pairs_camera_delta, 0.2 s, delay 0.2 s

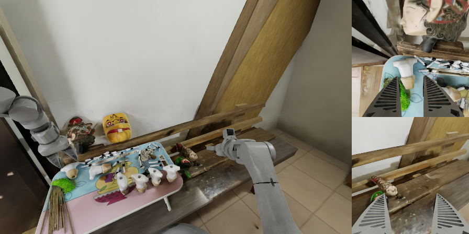R 249 181 831, 0 18 98, 100 1 -1, 119. L -539 226 712, -3 77 64, 83 -34 45, 61. Base. Camera 640, 0 -87 -50

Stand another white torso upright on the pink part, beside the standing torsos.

R: rotation rx=-0.1 ry=+0.0 rz=+0.0 | L: position x=-9 y=+9 z=+3 rotation rx=+0.0 ry=-6.8 rz=-4.9 grip=-1 | base forward=+0 left=+0 turn_left=+0.0
